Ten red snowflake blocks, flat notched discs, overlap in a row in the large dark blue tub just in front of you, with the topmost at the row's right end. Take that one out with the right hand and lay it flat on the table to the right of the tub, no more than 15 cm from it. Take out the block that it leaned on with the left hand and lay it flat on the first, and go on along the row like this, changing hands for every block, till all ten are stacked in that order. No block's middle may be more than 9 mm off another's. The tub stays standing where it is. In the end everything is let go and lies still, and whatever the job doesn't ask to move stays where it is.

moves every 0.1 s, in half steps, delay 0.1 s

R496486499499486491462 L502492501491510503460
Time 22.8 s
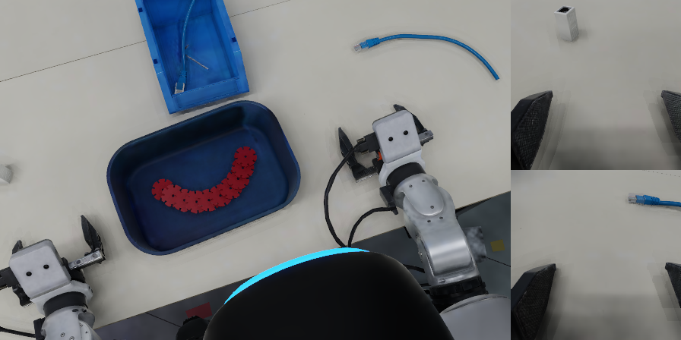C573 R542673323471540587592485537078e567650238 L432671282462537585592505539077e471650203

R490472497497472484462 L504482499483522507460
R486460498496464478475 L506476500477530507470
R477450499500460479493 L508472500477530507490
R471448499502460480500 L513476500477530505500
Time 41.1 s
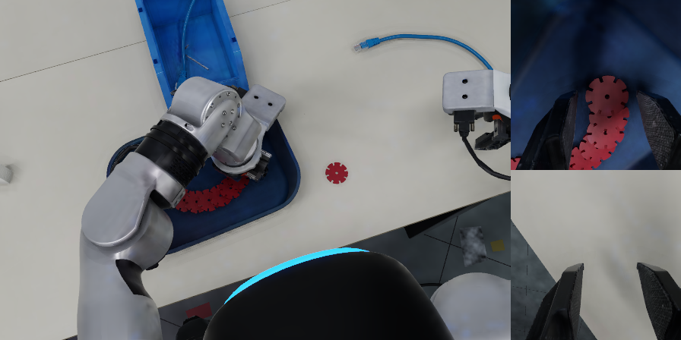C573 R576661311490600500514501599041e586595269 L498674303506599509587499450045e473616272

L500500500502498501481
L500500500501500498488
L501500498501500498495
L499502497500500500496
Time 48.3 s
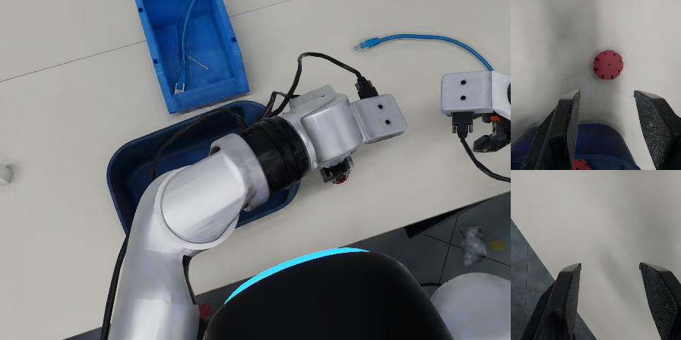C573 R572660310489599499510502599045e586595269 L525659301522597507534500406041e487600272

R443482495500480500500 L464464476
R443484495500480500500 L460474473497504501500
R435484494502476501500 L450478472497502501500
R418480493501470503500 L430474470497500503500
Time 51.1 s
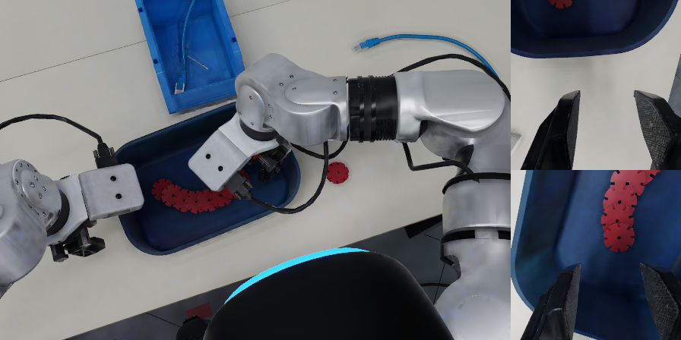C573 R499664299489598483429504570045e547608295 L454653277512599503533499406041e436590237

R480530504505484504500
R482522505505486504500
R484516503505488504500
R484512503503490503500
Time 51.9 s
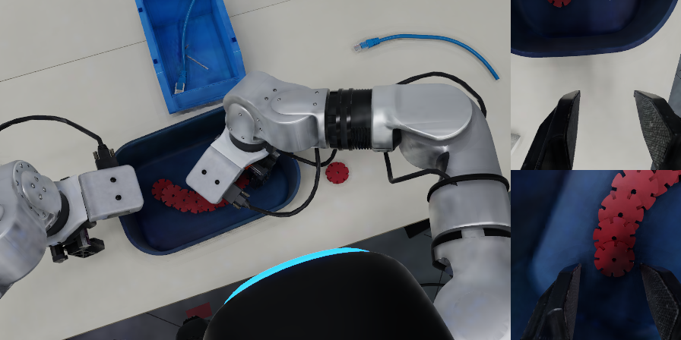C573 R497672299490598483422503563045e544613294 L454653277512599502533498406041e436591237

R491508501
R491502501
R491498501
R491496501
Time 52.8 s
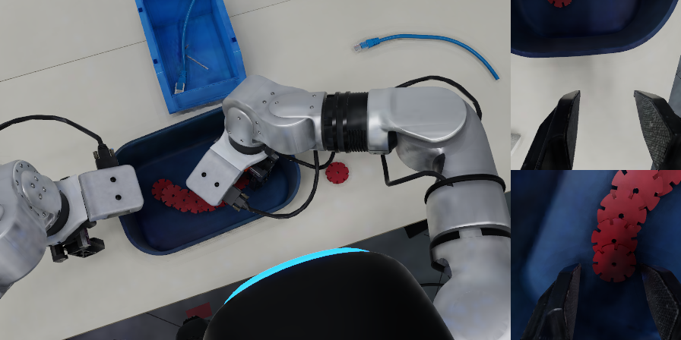C573 R496674299490598483422502562045e543614294 L454653277512599502533498406041e436591237

R495496503
R497496501
hold
hold
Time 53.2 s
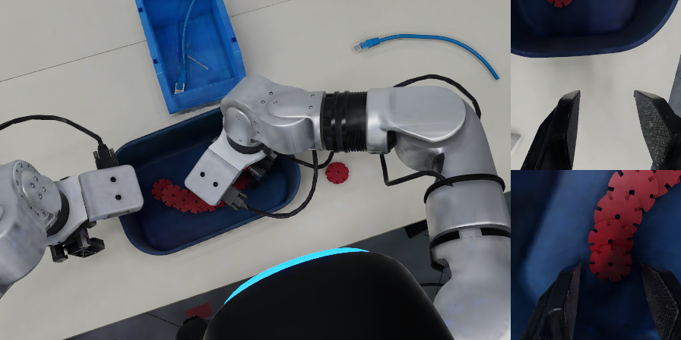C573 R496673300489598484421501561045e543613294 L454653277512599502533498406041e436591237

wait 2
R500490500
R502482501
R499486497
R497494491498496499500
R497504491
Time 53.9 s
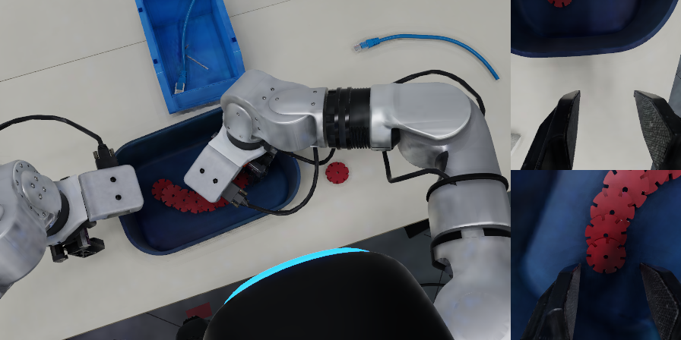C573 R495671300489598485421500561045e543612294 L454653277512599502533498406041e436591237

R498508493
R499512496
R501518496
R503516497
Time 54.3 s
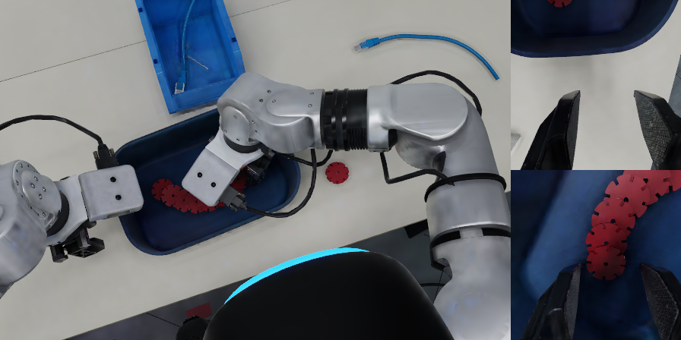C573 R495672299489598484420500559045e543612294 L454653277512599502533498406041e436591237

R503512497
R505508497
R503506497
R505506497
R504508499
R503506497
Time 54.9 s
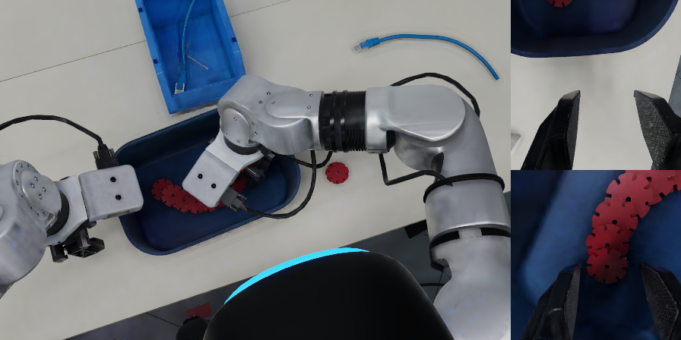C573 R495673299489598484420501559045e543613294 L454653277512599502533498406041e436591237

R503504499
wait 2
R502502501
R502504501
hold
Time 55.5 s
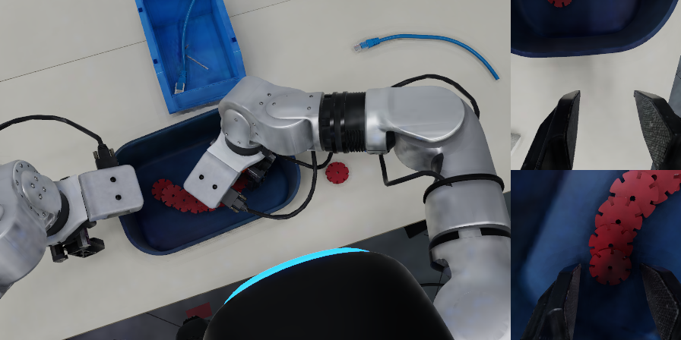C573 R495674299489598484420501560045e543613294 L454653277512599502533498406041e436591237

hold
hold
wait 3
R500500500500502500481
R500498500500502500481
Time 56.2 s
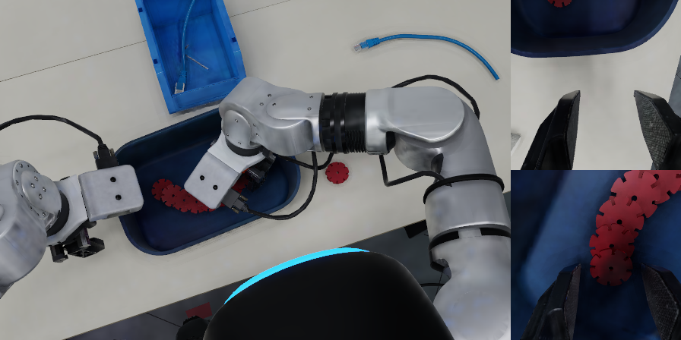C573 R495674299489598484420501560038e543614294 L454653277512599502533498406041e436591237

R500498500500500500488
R500498500500500500495
R500498500500500500495
hold
R512462502501512498506
R522424503503522497500
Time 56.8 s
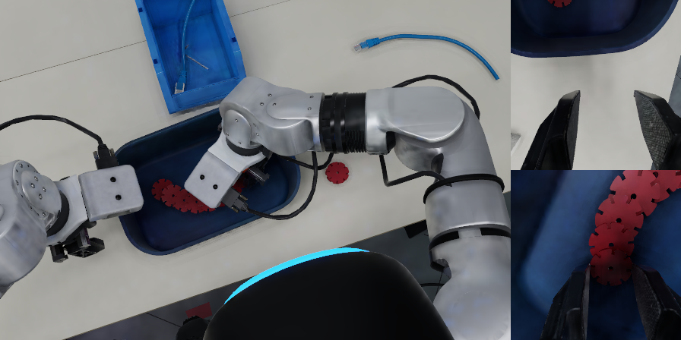C573 R496673300489598485421501562031e545611294 L454653277512599502533498406041e436591237

R544404501504530495500
R557408493502530494500
R571430493500528494500
R571448493501524496500
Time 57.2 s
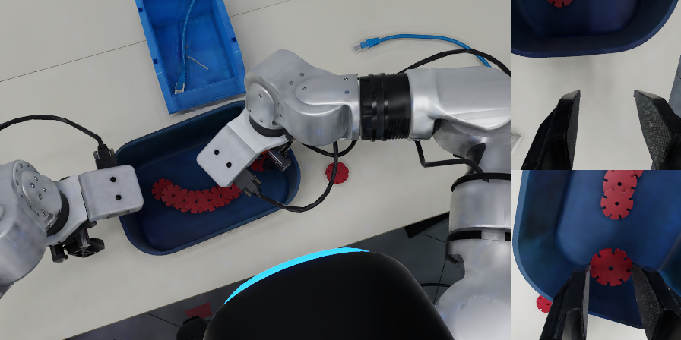C573 R506657301490599490435501576031e553603294 L454653277512599502533498406041e436591237

R561464494501518496500
R562482496501518496500
R568496498501520496500
R567502500503518497500
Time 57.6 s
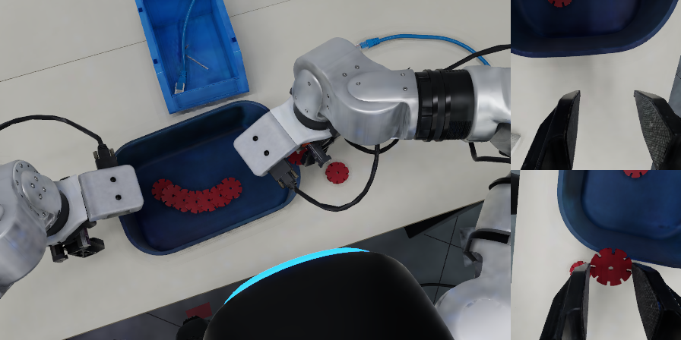C573 R519653302492599492446502584031e563599291 L454653277512599502533498406041e436591237

R557528499503518497500
R549548499503518497500
R542556499501520496500
R529554501501516496500
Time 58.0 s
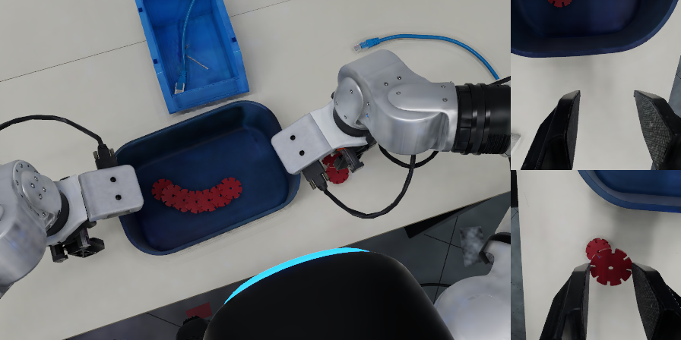C573 R529660302493600495457502590031e570601288 L454653277512599502533498406041e436591237

R515548500501514496500
R508544500501512496500
R506538500503510497500
R506532500501510498500
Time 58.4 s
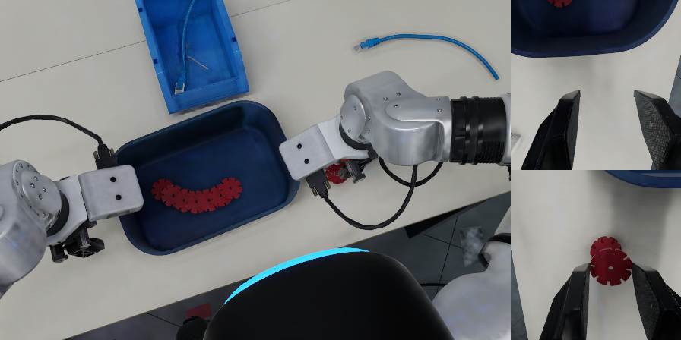C573 R530666301494600496462501593031e570604288 L454653277512599502533498406041e436591237

R506526500501508498500
R504522499501506498500
R504516499
R503516499
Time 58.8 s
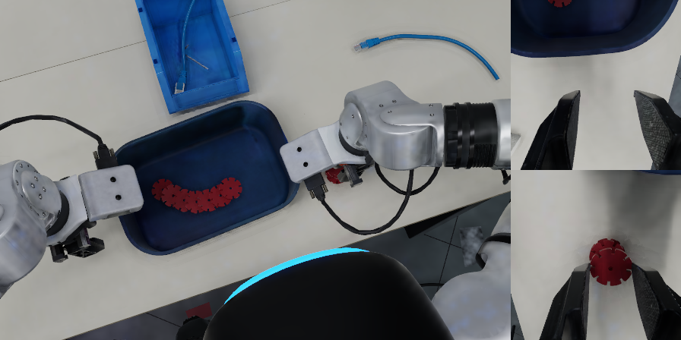C573 R531670301495600497466501594031e570607288 L454653277512599502533498406041e436591237

R503518499
R501520496
R501514498
R503508499
